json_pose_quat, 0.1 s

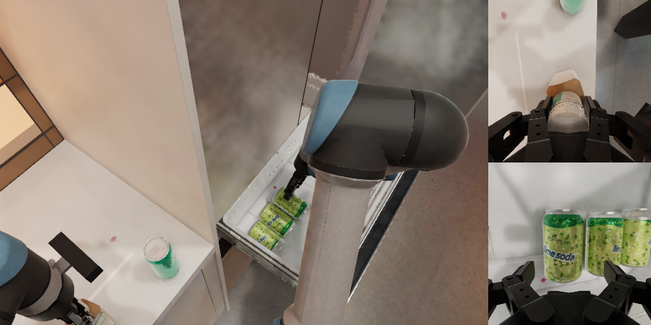R 526 -370 118, -10 31 -95, -52 80 31, 85. L 306 222 454, -1 1 -100, -87 -50 0, 38. Camera 70 -8 1152, 50 -21 -84, -39 -92 0
{"right": {"position": [0.526, -0.370, 0.118], "rotation": [0.005, 0.274, -0.948, -0.163], "gripper": 0.085}, "left": {"position": [0.306, 0.222, 0.454], "rotation": [0.001, -0.865, 0.501, 0.005], "gripper": 0.038}}

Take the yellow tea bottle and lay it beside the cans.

{"right": {"rotation": [0.005, 0.274, -0.948, -0.162]}, "left": {"position": [0.302, 0.221, 0.461], "rotation": [0.001, -0.865, 0.501, 0.002], "gripper": 0.015}}
